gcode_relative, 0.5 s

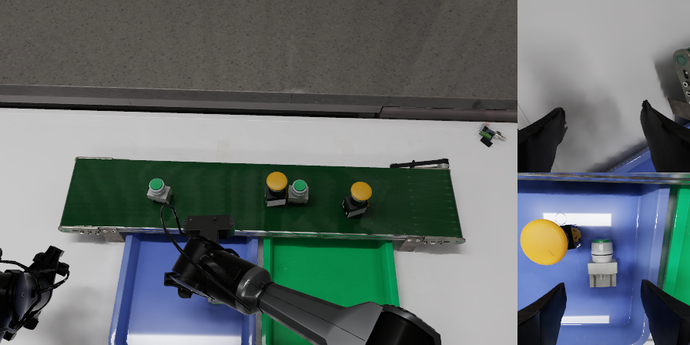R 234 52 79, 16 -2 -99, 4 -100 3, 66. L 214 334 93, 29 13 -95, 89 -41 21, 67. Camera 17 -7 871, 48 -1 -88, 1 -100 2

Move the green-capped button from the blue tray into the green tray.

T1 G91 G1 X3.3 Y0.3 Z-48.5 A0.0 B0.0 C0.0 S66.1
T2 G91 G1 X0.0 Y0.0 Z0.0 A0.0 B0.0 C0.0 S65.8
